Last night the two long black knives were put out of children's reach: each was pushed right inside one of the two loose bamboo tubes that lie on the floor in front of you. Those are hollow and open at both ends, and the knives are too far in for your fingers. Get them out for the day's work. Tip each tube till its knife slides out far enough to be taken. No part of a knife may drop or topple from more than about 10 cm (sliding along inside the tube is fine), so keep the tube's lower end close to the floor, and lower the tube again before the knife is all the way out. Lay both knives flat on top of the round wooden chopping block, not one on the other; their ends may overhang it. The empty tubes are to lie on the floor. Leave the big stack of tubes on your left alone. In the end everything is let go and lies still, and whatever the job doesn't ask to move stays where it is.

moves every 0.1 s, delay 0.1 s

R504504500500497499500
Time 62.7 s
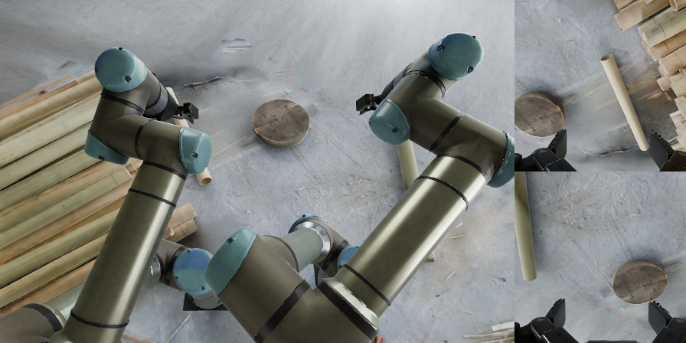C559 R580642381500587549400501498087 L438646379499589546400499498087

R507509500500493498500
R517521500500484496500
R524530499499477494500
R532539499499470492500
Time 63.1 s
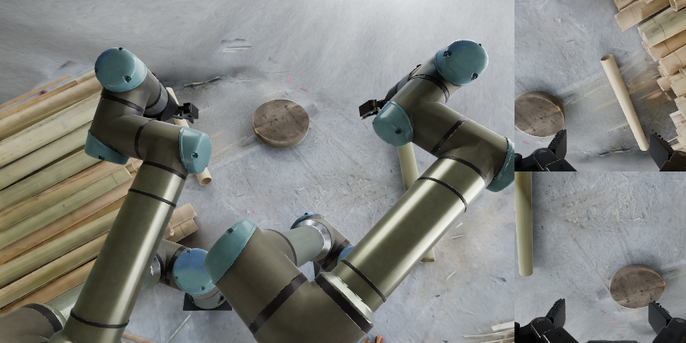C559 R585648381496588548402506481087 L438646379499589546400499498087

R534542499499467492500
R536545499499465492500
R536545498499465492500
R536545498499465491500
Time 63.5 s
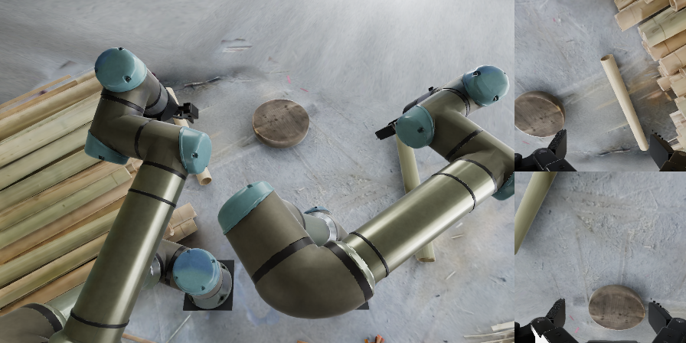C559 R598664380486589543421515441087 L438646379499589546400499498087

R536544498500465491500
R537545498499465491500
R537545498499465491500
R537545498499465491500
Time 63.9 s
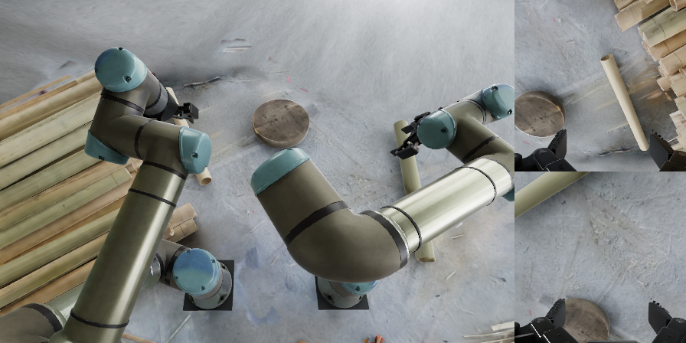C559 R611681380478592533456522413087 L438646379499589546400499498087

R538544498500465491500
R538544498500466491500
R538544498499466491500
R538544498499465491500
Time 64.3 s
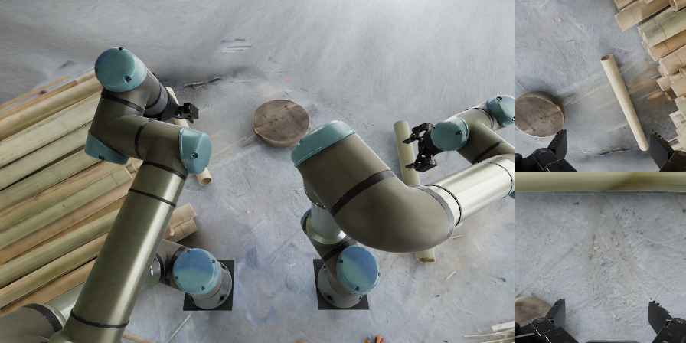C559 R625697379477594523501524403087 L438646379499589546400499498087

R538544499499465491500
R537544499500465491500
R537544499499465490500
R537544499499465490500
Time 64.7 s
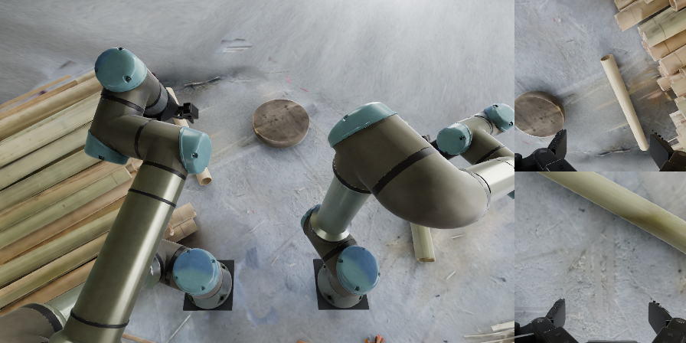C559 R639714378480597512546520414087 L438646379499589546400499498087

R537544499499465491500
R537544499499465492500
R538544499499465491500
R538544499499465491500
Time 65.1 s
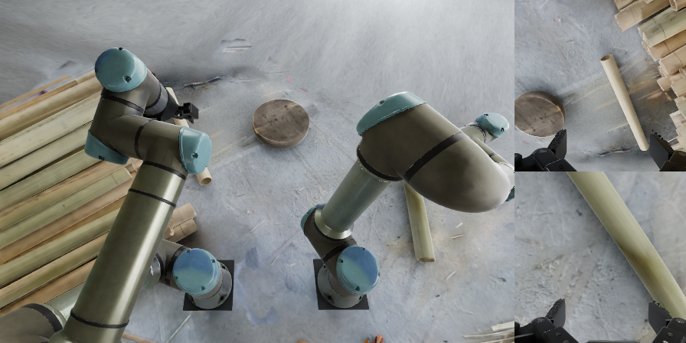C559 R651728378487599504577513438087 L438646379499589546400499498087

R538544499500465491500
R533548499499468492500
R530551499500472493500
R517545499499484496500
